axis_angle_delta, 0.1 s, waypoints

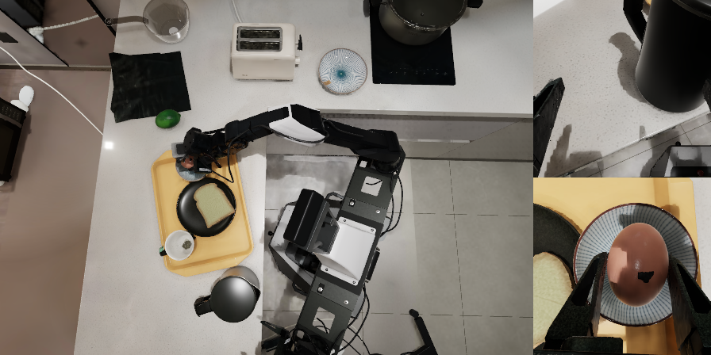R 542 -52 102, 58 31 -75, 46 -89 -1, 42. L 146 335 156, 92 1 -40, 1 -100 -2, 101. Camera 237 52 1011, 7 -16 -98, -92 -40 0

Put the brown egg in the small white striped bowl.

right position: 0.3 0.1 0.1; rotation: 0.44 -0.69 -0.57 0.7; gripper: 3.6
